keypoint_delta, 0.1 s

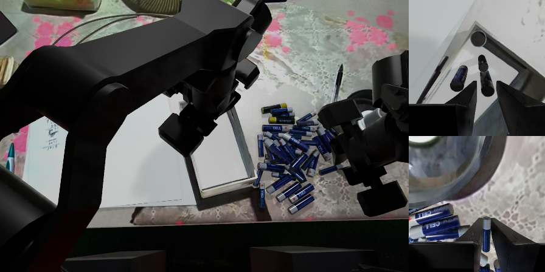R 250 528 130, 0 100 0, 29 0 -96, 7. L 12 493 207, -1 100 1, 63 0 77, 21. Camera 545, 0 94 33, 100 0 0

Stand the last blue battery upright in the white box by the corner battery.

R500479501500500493496500507 L500479498504499505498500498
